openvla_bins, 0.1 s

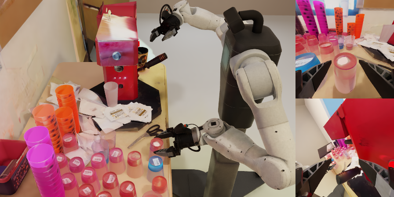R 51 -283 1381, -55 67 -49, -72 -7 69, 78. L 41 199 1211, -94 22 24, 7 -60 80, 79. Camera 965, 0 -80 -60

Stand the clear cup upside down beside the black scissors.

128 128 128 128 128 128 254 134 117 114 128 123 134 255
